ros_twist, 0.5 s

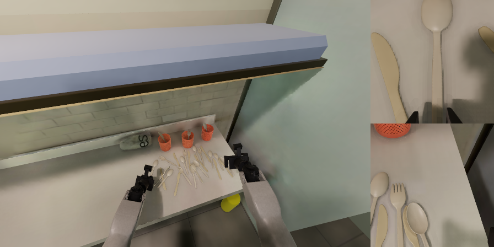R 587 -227 153, 80 4 -59, 10 -99 7, 90. L 517 288 24, 72 -3 -70, -19 -97 -15, 20. Base. Camera 157 61 849, 72 0 -70, 0 -100 0

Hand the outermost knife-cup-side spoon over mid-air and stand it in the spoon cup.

right_twist: {linear: {x: 0.000, y: 0.000, z: 0.000}, angular: {x: 0.00, y: 0.00, z: 0.00}}
right_gripper: {position: 0.089}
left_twist: {linear: {x: -0.003, y: -0.009, z: -0.021}, angular: {x: -0.01, y: 0.00, z: -0.01}}
left_gripper: {position: 0.022}
cmd_vel: {linear: {x: 0.000, y: 0.000}, angular: {z: 0.000}}
